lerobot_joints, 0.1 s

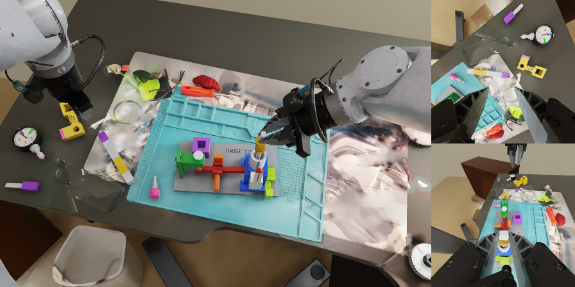R joints 32 -73 -69 -85 100 -18 48, 430 -2 199, -10 71 -69, 99 10 -4, 15. L joints -41 -57 88 -75 89 -34 47, 455 393 169, -1 0 -100, 62 78 -1, 46. Camera 83 40 790, 47 7 -88, 16 -99 0
{"right_j1.pos": 31.7, "right_j2.pos": -73.3, "right_j3.pos": -68.8, "right_j4.pos": -84.8, "right_j5.pos": 99.9, "right_j6.pos": -17.6, "right_j7.pos": 48.2, "right_grip.pos": 18, "left_j1.pos": -40.5, "left_j2.pos": -57.0, "left_j3.pos": 87.7, "left_j4.pos": -74.6, "left_j5.pos": 89.3, "left_j6.pos": -34.4, "left_j7.pos": 46.8, "left_grip.pos": 55}

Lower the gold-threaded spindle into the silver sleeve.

{"right_j1.pos": 31.2, "right_j2.pos": -73.4, "right_j3.pos": -68.9, "right_j4.pos": -84.7, "right_j5.pos": 99.6, "right_j6.pos": -17.8, "right_j7.pos": 48.1, "right_grip.pos": 0, "left_j1.pos": -40.5, "left_j2.pos": -57.0, "left_j3.pos": 87.7, "left_j4.pos": -74.6, "left_j5.pos": 89.3, "left_j6.pos": -34.4, "left_j7.pos": 46.8, "left_grip.pos": 56}
